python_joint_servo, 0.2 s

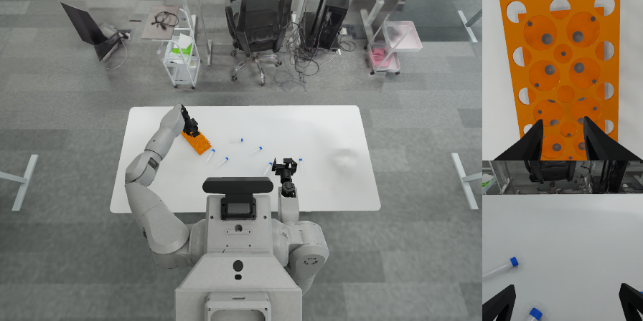R joints 31 -3 -4 126 -4 -27 0, 441 -255 168, 93 -3 -38, -3 -100 0, 89. L joints 52 39 -63 -60 -19 -38 82, 655 297 87, -18 -15 -97, -60 80 -1, 35. Camera 24 -8 1321, 34 0 -94, -1 -100 0
right.servo_j([0.548, -0.046, -0.061, 2.204, -0.071, -0.474, -0.001])
right.gripper.move(0.089)
left.servo_j([0.909, 0.686, -1.105, -1.045, -0.326, -0.667, 1.435])
left.gripper.move(0.035)

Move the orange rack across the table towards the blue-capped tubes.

right.servo_j([0.545, -0.047, -0.063, 2.207, -0.072, -0.479, 0.000])
left.servo_j([0.898, 0.685, -1.108, -1.033, -0.342, -0.676, 1.410])
left.gripper.move(0.036)
